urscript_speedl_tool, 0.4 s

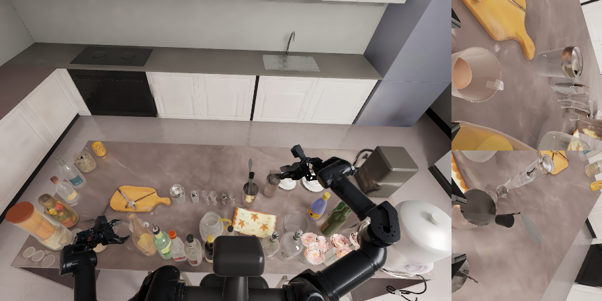R 304 905 664, -63 68 37, 60 13 79, 53. L -487 1129 453, 64 57 52, 63 1 -78, 92. Camera 1241, 2 74 67, 100 -3 0

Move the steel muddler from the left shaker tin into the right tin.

speedl(in_tool([0.032, -0.026, 0.250, 0.21, 0.09, 0.07]), a=5) # right
rq_move(131) # right
speedl(in_tool([0.000, 0.000, 0.000, 0.00, 0.00, 0.00]), a=5) # left
rq_move(32) # left
